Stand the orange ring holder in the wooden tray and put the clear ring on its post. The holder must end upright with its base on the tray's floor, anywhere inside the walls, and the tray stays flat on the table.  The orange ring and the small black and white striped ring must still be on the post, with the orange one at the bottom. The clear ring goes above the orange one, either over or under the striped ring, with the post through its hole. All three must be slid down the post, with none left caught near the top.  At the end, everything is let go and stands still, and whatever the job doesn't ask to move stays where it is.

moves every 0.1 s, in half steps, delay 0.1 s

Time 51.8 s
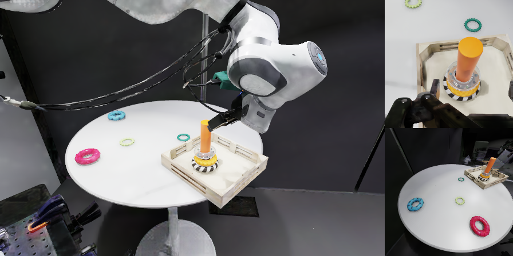C529 R521581403458571557581501559088e443487333

hold
hold
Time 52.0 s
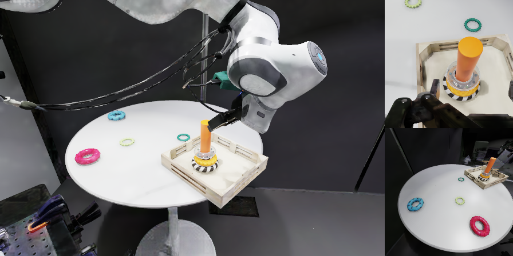C529 R521581403458571557581501559088e443487333

done
